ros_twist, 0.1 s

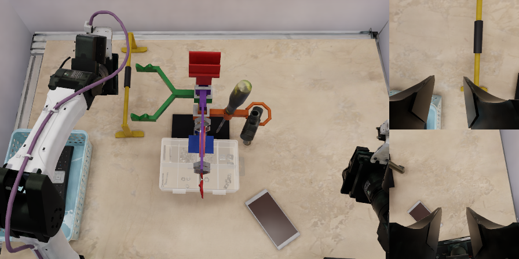R 206 -325 259, 74 -11 -66, -16 -99 0, 41. L 483 261 169, 65 13 -75, 2 -99 -15, 45. Camera -7 1 983, 40 2 -92, 0 -100 -2

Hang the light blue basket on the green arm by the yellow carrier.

right_twist: {linear: {x: 0.000, y: 0.000, z: 0.000}, angular: {x: 0.00, y: 0.00, z: 0.00}}
right_gripper: {position: 0.042}
left_twist: {linear: {x: 0.065, y: -0.076, z: -0.094}, angular: {x: -0.20, y: 0.13, z: -0.02}}
left_gripper: {position: 0.044}
